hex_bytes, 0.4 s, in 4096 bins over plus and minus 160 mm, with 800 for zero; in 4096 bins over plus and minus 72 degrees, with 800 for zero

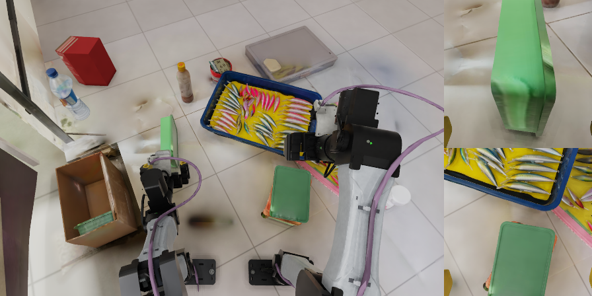R 225 542 278, -2 89 45, 100 2 0, 94. L -184 752 326, -10 46 89, 99 0 11, 94. Camera 854, 0 89 46, 100 0 0

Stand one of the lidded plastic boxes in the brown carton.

8008008008008008000007527F19377FA8BC804277
